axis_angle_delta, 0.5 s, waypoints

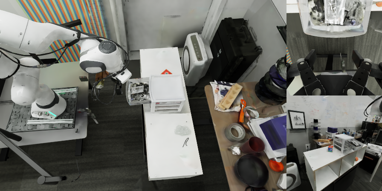R 456 8 491, 4 2 -100, -1 -100 -2, 75. Camera 559 -516 1403, 2 45 -89, 100 -6 -1

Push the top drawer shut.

position: 0.3 -0.3 -7.1; rotation: -0.33 -0.94 -0.02 3.2; gripper: 7.5
